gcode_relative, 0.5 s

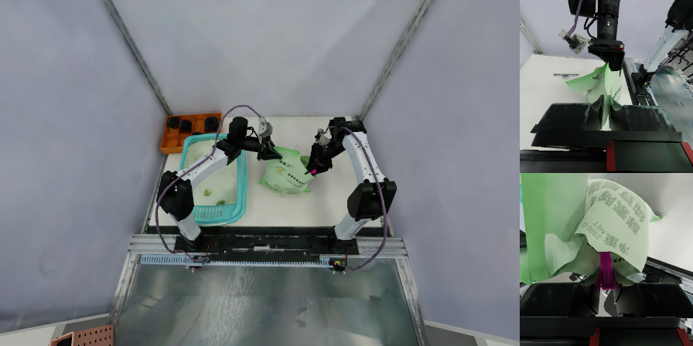R 258 -183 228, -3 57 -82, -11 -82 -56, 20. L 307 -60 280, -10 -99 -14, -98 8 15, 10. Camera -162 -7 970, 49 3 -87, 2 -100 -3

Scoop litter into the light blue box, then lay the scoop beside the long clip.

T1 G91 G1 X2.7 Y9.7 Z3.2 A-0.2 B7.8 C-9.7 S0.0
T2 G91 G1 X0.0 Y0.0 Z0.0 A0.0 B0.0 C0.0 S0.4
